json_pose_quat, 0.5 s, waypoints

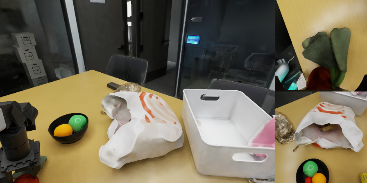R 113 135 56, -7 25 -97, 89 -42 -17, 49. Camera 72 -319 510, 74 49 -46, 54 -84 -2
{"arm": {"position": [0.113, 0.135, 0.056], "rotation": [0.125, -0.843, -0.522, -0.036], "gripper": 0.049}}

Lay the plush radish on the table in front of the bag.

{"arm": {"position": [0.115, 0.135, 0.049], "rotation": [0.112, -0.848, -0.517, -0.041], "gripper": 0.039}}
